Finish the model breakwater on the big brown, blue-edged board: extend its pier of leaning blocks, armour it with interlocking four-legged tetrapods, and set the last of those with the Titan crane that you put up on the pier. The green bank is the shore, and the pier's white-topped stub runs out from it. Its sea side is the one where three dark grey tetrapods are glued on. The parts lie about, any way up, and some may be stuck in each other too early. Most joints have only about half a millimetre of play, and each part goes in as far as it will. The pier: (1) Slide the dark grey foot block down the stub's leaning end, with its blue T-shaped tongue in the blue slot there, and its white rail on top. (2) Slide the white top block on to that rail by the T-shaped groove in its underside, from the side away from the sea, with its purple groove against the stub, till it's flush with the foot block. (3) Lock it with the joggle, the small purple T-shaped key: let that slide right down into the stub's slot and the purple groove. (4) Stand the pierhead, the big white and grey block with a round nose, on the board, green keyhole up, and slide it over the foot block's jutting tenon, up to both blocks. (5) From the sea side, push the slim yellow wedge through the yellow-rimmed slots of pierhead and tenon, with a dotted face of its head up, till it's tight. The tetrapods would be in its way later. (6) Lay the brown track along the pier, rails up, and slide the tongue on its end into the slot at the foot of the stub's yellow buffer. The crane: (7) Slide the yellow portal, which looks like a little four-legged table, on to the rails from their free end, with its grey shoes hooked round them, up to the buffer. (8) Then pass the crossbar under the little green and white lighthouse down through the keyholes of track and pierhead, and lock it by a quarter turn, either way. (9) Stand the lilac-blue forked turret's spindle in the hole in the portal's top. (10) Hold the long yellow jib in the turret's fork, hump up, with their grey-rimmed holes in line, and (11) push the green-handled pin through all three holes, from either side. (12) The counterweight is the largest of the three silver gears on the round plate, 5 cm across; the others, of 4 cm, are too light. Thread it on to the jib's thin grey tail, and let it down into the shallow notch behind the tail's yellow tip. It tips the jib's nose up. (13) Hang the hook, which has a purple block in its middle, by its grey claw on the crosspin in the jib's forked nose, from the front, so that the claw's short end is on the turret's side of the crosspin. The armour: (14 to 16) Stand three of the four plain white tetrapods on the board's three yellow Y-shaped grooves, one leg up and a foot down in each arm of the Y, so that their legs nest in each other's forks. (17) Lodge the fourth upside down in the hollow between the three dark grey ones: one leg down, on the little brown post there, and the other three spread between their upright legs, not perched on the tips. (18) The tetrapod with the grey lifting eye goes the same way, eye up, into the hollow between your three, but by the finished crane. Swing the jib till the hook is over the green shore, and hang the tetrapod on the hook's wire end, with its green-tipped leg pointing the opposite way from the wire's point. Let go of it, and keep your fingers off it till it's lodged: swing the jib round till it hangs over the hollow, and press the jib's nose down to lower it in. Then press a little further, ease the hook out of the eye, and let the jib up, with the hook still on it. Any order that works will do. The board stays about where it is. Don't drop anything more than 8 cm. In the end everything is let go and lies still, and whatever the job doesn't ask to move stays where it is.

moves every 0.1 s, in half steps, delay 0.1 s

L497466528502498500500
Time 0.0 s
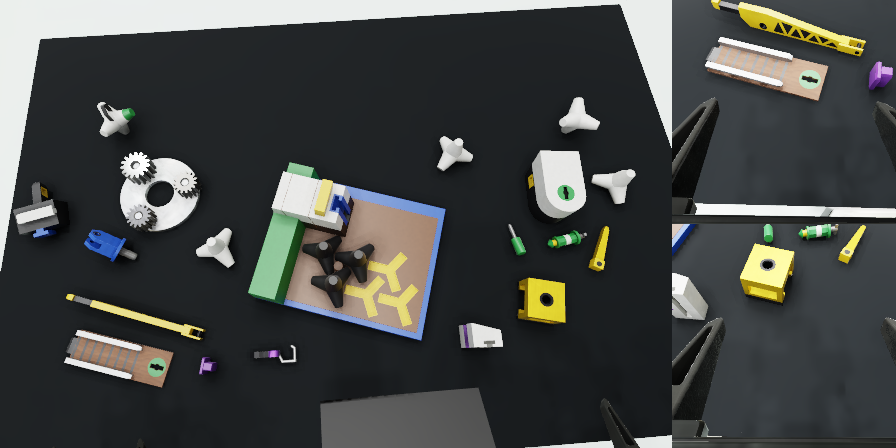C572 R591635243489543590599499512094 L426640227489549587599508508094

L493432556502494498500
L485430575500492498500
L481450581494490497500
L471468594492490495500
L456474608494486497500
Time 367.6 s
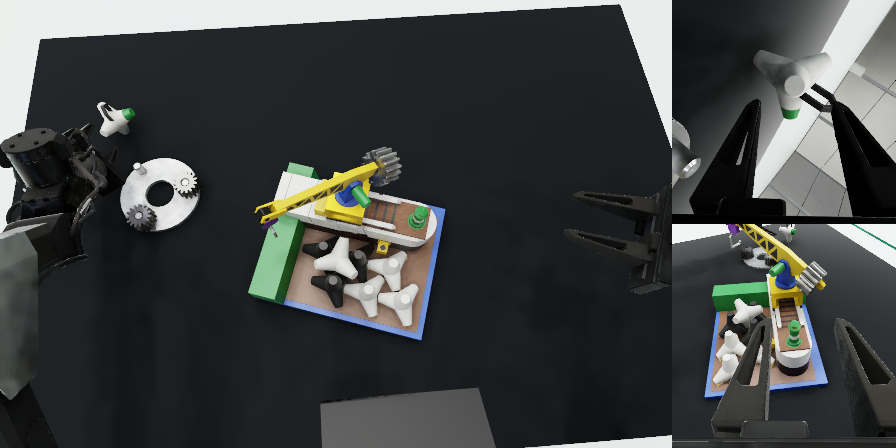C572 R559604290408511536536499593035 L398655344484549586459418539041

R494498495 L495528534
R494498495 L496524524
R494496495 L494514518
R494498495 L497508510
R495498493 L499502506
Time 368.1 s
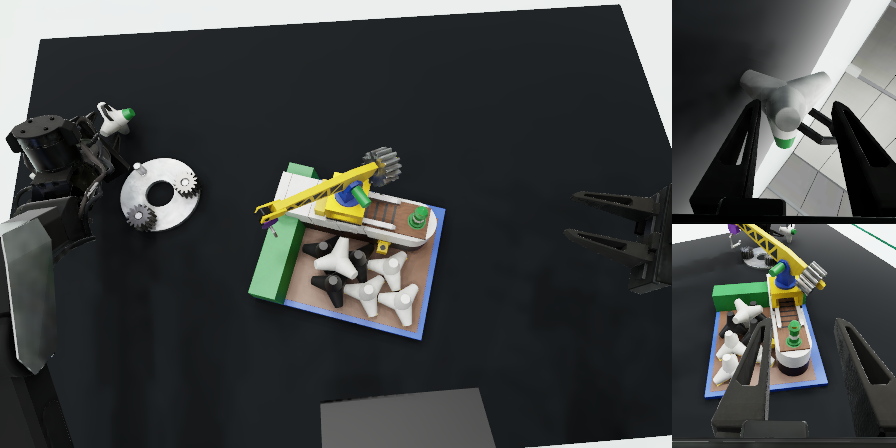C572 R559604290408511536536499593035 L397659348484549586459418540041

R495498493 L500500502500500500460
R494496495 L500498502500500500460
R494496495 L500498502500500500474
R495498493 L500498502502500500479
R495498493 L500498502502500500479
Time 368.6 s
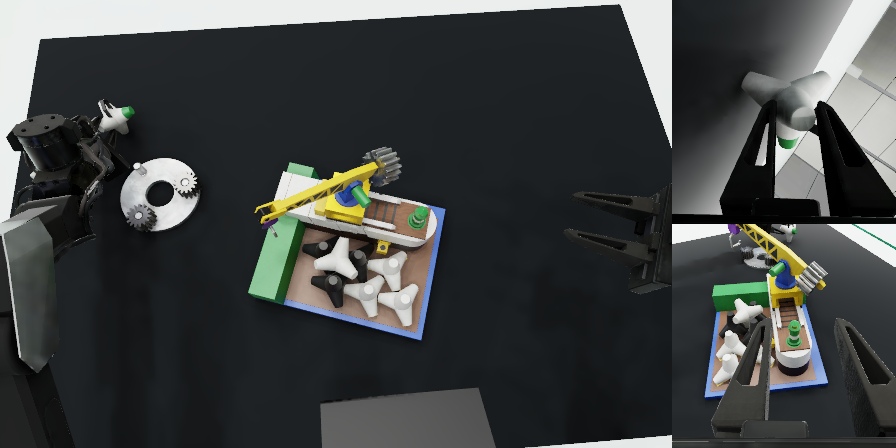C572 R559604290408511536536499593035 L397659348484550585459418540022

R494496495 L500498500500500502479
R494496495
R495498493
R495498493
R494498495
R494496495
R494496495
R495498493
R495498493
R494498495
R494496495
R494496495
R495498493
R495498493
R494498495
R494496495
R494496495
R495498493
R495498493
R494496495
R494496495
R495498493
R495498493
R494498495
R494496495
R494496495
R495498493 L502468500
R495498493 L504434500500502500490
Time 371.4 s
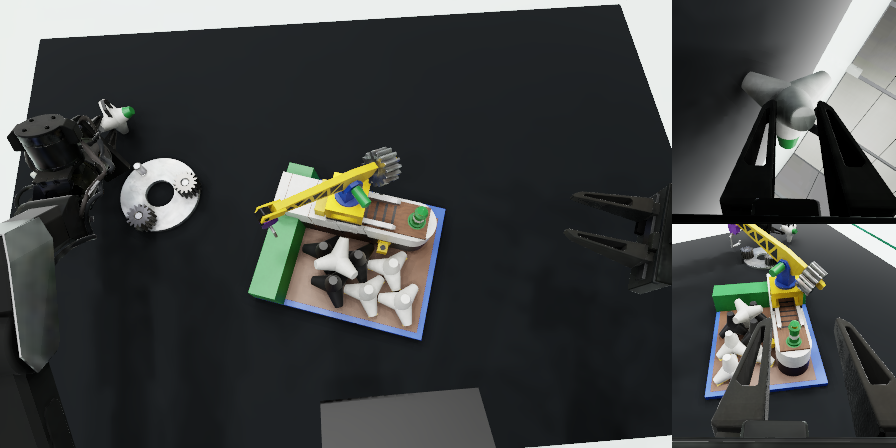C572 R559604290408511536536499593035 L397659348484551585459419541022

R494498495 L552428483498526500490
R494496495 L595428466498548502490
R494498495 L616442442496554500490
R495498493 L617450432496556498490
R495498493 L611452426498554496490
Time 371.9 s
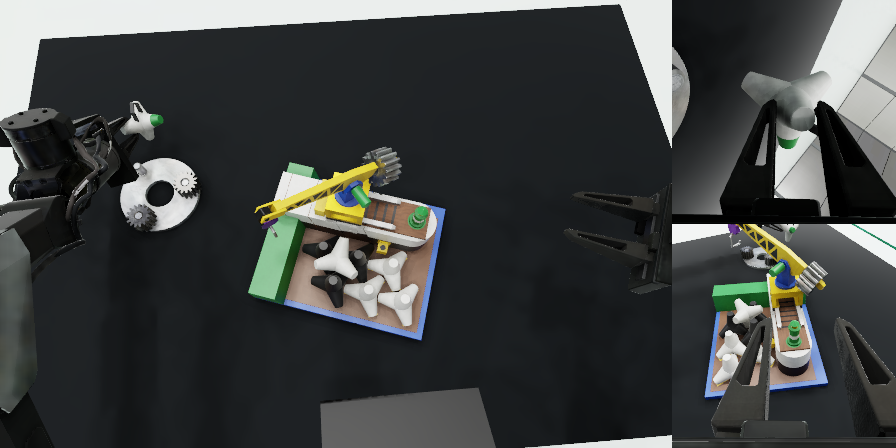C572 R559604290408511536536499593035 L419649338516556581479422559022

R494496495 L608452421502554496490
R494496495 L611458422505554494490
R494496495 L613464422507554493490
R495498493 L612466420509556491490
R495498493 L608468417509554489490
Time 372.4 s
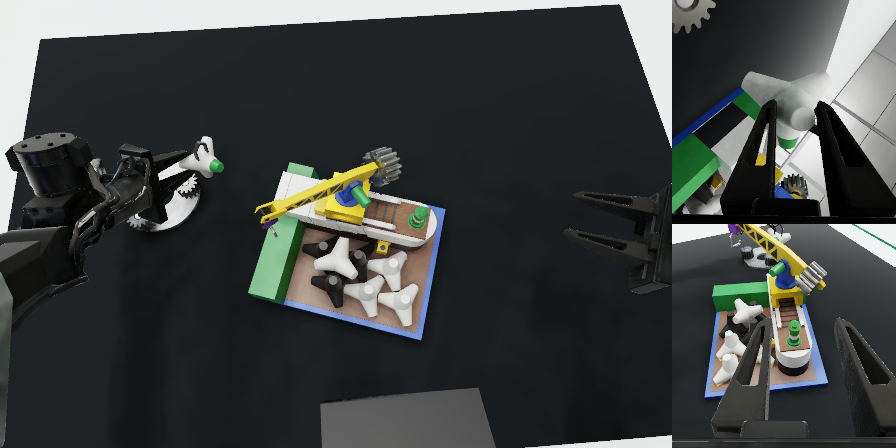C572 R559604290408511536536499593035 L451641316560551561508420560022

R494498495 L591466424509548489490
R494496495 L581466427511542489490
R494496495 L555474443509526491490
R495498493 L541482451505516494490
R495498493 L525488468504506498490
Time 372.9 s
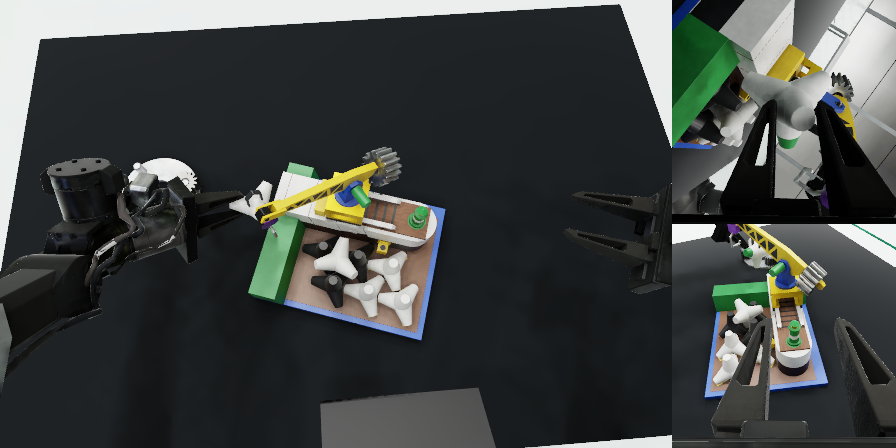C572 R559604290408511536536499593035 L466637301577545545517417553022

R494498495 L516490477
R494496495 L505492490
R494496495 L500492498
R495498493 L498492502
R495498493 L498494502
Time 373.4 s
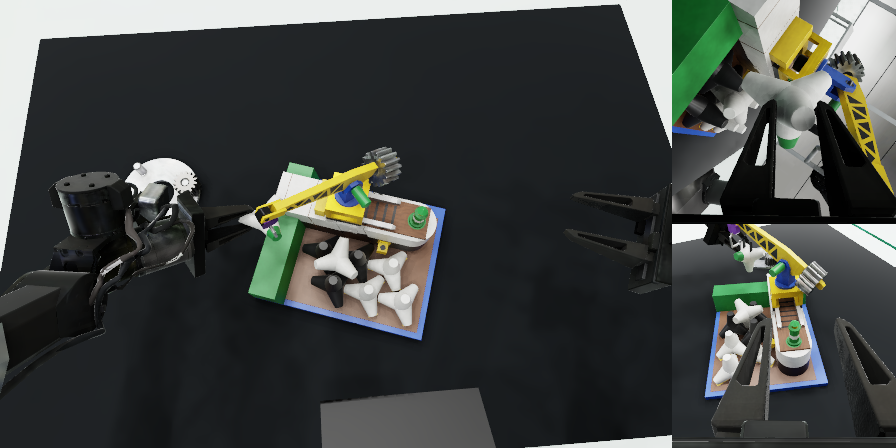C572 R559604290408511536536499593035 L468636298578544544517416552022

R494496495 L498494504
R494496495 L498494504
R495498493 L498496504
R495498493 L498496502
R494496495 L498496502
R494496495 L498494504
R494498495 L498494504
R495498493 L498494504
R495498493 L498496504
R494496495 L498496502
R494496495 L498496502
R495498493 L498496504
R495498493 L498496504
R494496495 L498496502
R494496495 L498498502
R495498493 L498496502
R495498493 L498496504
R494498495 L498496504
R494496495 L498496502
R494496495
R495498493
R495498493 L502496498
R494498495 L505494492504498500490
R494496495 L505492492
R494496495 L507494491504500500490
R495498493 L507496491
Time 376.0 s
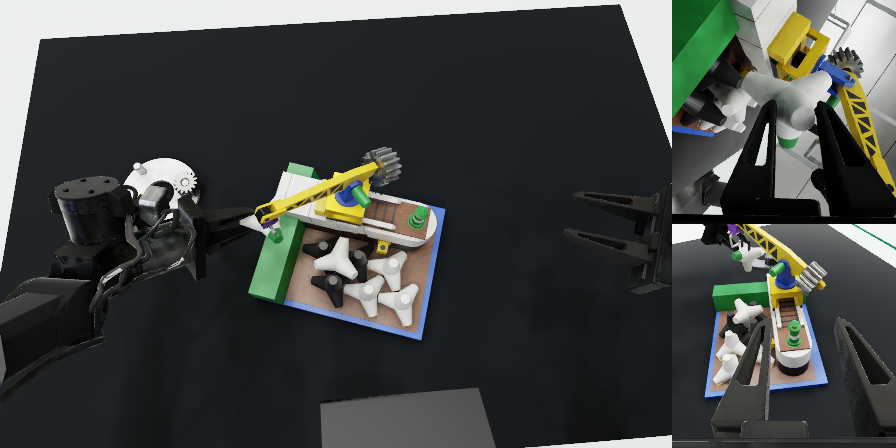C572 R559604290408511536536499593035 L469635297578543546517415550022

R495498493 L507498489
R494498495 L507498489
R494496495 L507496489
R494496495 L507496489
R495498493 L507498491
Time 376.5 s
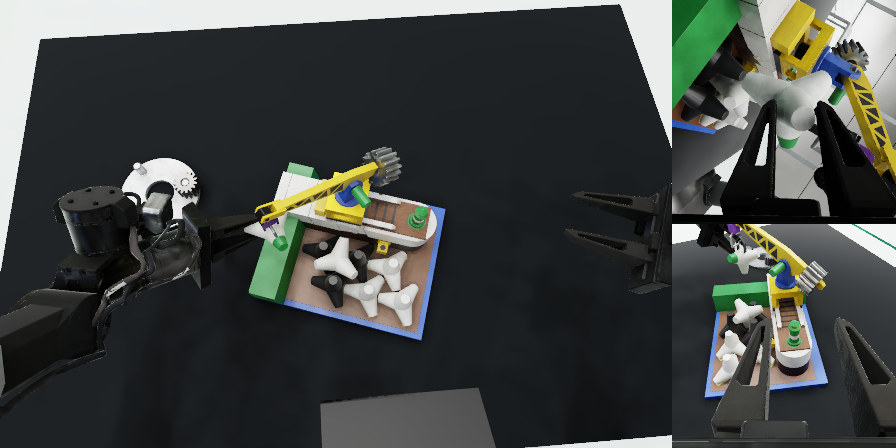C572 R559604290408511536536499593035 L471635294578543546518415550022

R495498493 L507502489
R494496495 L505502492
R494496495 L502506498
R495498493 L500510502
R495498493 L500512500
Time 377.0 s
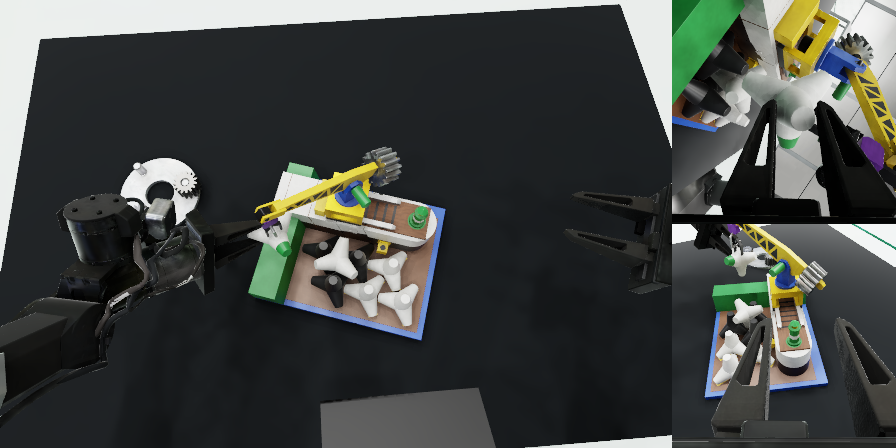C572 R559604290408511536536499593035 L472636293578542546517414549022

R494496495 L500514500
R494496495 L500514500
R495498493 L500510502
R495498493 L500506500
R494496495
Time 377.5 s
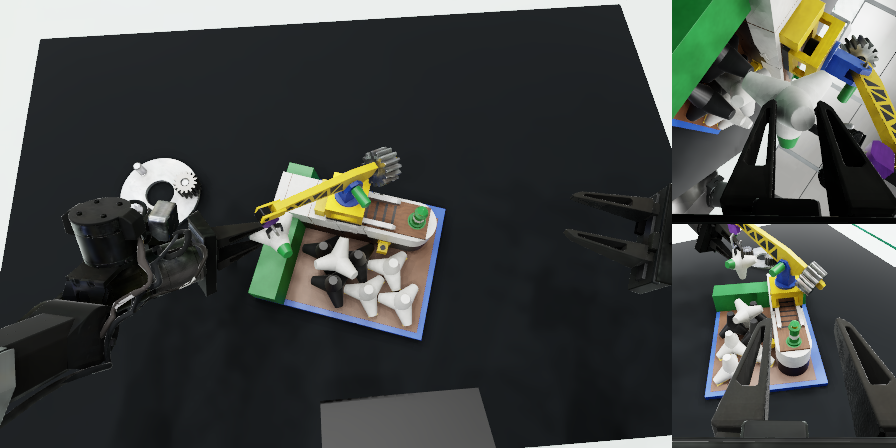C572 R559604290408511536536499593035 L472637293578542546517415549022

R494496495
R495496493
R495498493
R495498493
R494496495
R494496495
R494498495
R495498493
R495498493
R494496495
R494496495
R495498493
R495498493
R494498495
R494496495
R494496495
R495498493
R495498493
R494496495
R494496495
R494498495
R495498493
R495498493 L498498502500500500515
R494496495 L496494504500498498515
R494496495 L498494504500498498512
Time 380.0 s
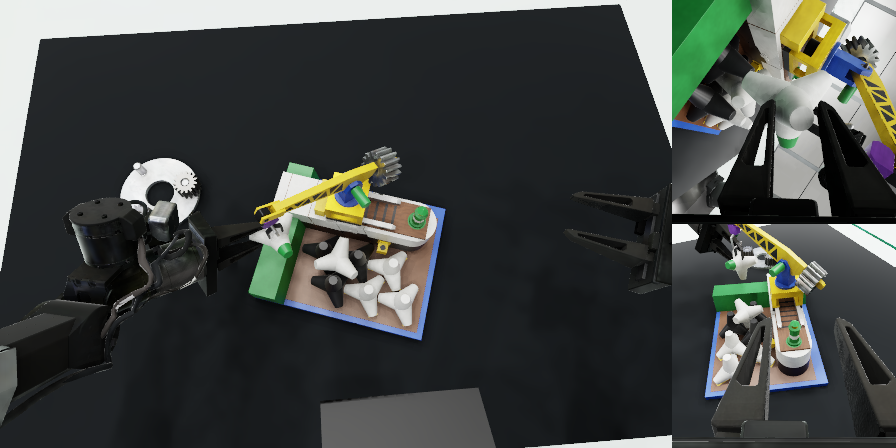C572 R559604290408511536536499593035 L472638293578542547517415550035

R494498495 L498496502
R495498493
R495498493
R494496495 L475484488
R494496495 L450470475
R495496493 L460456498504510502500
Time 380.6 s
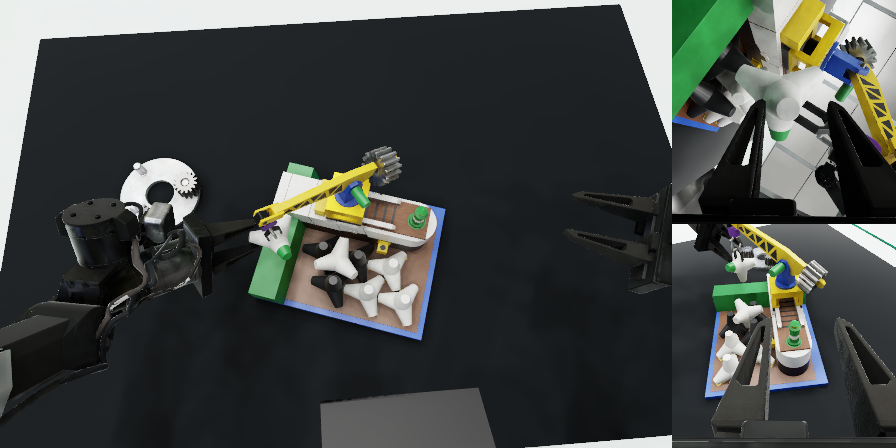C572 R559604290408511536536499593035 L468636291578542546516415551036

R495498493 L486448527508520505500
R494498495 L502442542510524503505
R494498495 L506446541506524501505
R494496495 L509446533504524498505
R494496495 L509444529506524497500
